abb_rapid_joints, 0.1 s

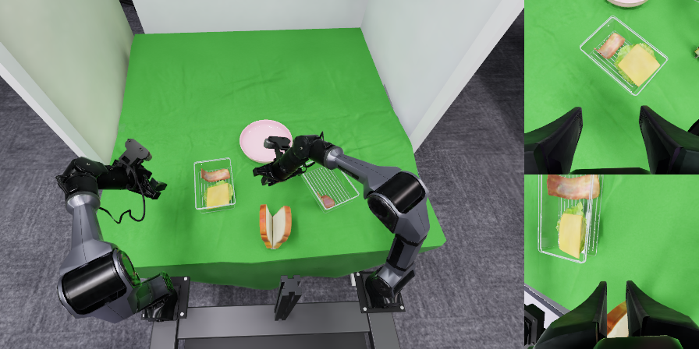R joints 35 107 -77 26 48 7, 313 -4 142, 7 48 -88, 23 -86 -45, 18. L joints 27 75 -57 -35 67 78, 287 312 231, 42 -38 -82, -67 -75 0, 55. Camera -140 28 933, 52 -2 -86, -5 -100 -1
T_ROB_R: MoveAbsJ [34.8,107.0,-76.7,25.9,47.7,6.8], vmax, fine, tool0;
T_ROB_R: g_MoveTo 18.1;
T_ROB_L: MoveAbsJ [27.1,74.6,-56.7,-35.0,67.5,77.6], vmax, fine, tool0;
T_ROB_L: g_MoveTo 54.5;

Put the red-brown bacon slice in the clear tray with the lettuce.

T_ROB_R: MoveAbsJ [36.9,98.8,-68.9,-1.1,52.0,21.2], vmax, fine, tool0;
T_ROB_R: g_MoveTo 17.7;
T_ROB_L: g_MoveTo 53.9;
